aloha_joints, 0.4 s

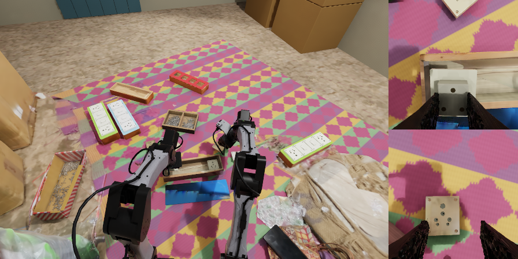R joints -8 139 121 -51 -25 -55, 559 -160 74, 39 36 -85, 76 -64 8, 57. L joints -10 99 72 -41 -4 -17, 393 95 103, 37 1 -93, 13 -99 4, 31. Camera -59 -20 881, 65 1 -76, 3 -100 0
[-0.167, 1.734, 1.257, -0.719, -0.070, -0.297, 0.33, -0.147, 2.420, 2.112, -0.884, -0.432, -0.962, 0.61]

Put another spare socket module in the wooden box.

[-0.174, 1.734, 1.236, -0.670, -0.086, -0.319, 0.29, -0.149, 2.431, 2.091, -0.850, -0.498, -0.969, 0.61]
